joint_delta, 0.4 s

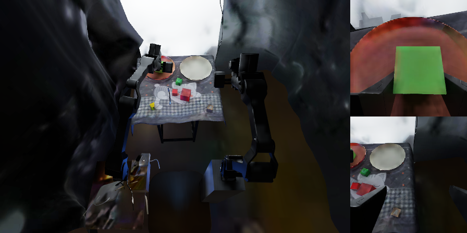R joints -1 70 73 -44 0 -1, 353 -258 268, 75 -1 -66, -1 -100 0, 86. L joints -15 151 133 -34 -4 -4, 635 97 36, 63 -9 -77, -16 -99 -1, 44. Camera -190 -25 913, 48 2 -88, 0 -100 -2

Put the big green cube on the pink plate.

L500498477522499502456
